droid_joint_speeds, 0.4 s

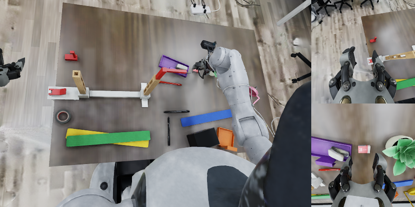R joints -43 -67 63 -67 -60 23 81, 546 -285 54, 26 -3 -97, -15 -99 -1, 64. L joints -33 20 35 -108 12 -10 -24, 434 490 270, 82 -16 -56, -19 -98 0, 47. Camera 141 208 875, 24 -26 -94, -6 -96 26

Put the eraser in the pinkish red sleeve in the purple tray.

[0.02, -0.03, -0.01, 0.10, 0.02, -0.02, -0.08, 0.47, 0.00, 0.00, 0.00, 0.00, 0.00, 0.00, 0.00, 0.61]
